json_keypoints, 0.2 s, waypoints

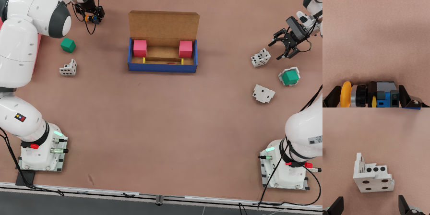R 524 -526 51, -27 63 -73, 93 37 -3, 85. L 689 433 11, 0 -1 -100, -14 -99 1, 87. Camera -302 3 1166, 39 1 -92, 7 -100 2
{"right": {"points": [556.6, -601.1, 138.3, 475.3, -545.3, 52.2, 572.3, -506.3, 49.4]}, "left": {"points": [689.6, 433.6, 131.2, 682.0, 379.7, 11.6, 697.0, 485.8, 10.8]}}

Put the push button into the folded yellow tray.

{"right": {"points": [565.7, -604.0, 128.3, 483.2, -548.6, 43.1, 578.3, -505.3, 43.2]}, "left": {"points": [687.9, 434.5, 134.2, 680.2, 380.5, 14.7, 695.0, 486.8, 13.8]}}
